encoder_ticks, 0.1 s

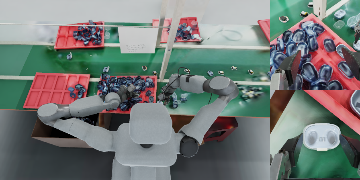R joints -119 -56 58 101 44 4 -48, 387 -148 31, -15 22 -97, 83 55 0, 61. L joints -39 -21 77 -139 -106 25 -32, 421 53 195, 59 -49 -64, -64 -77 0, 64. Camera -140 47 1247, 47 2 -88, 4 -100 0
694,1409,2712,3201,2552,2090,1505,61,1603,1807,2927,463,843,2333,1683,64

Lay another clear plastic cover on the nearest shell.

690,1405,2715,3197,2550,2092,1506,46,1603,1807,2927,463,843,2333,1683,65
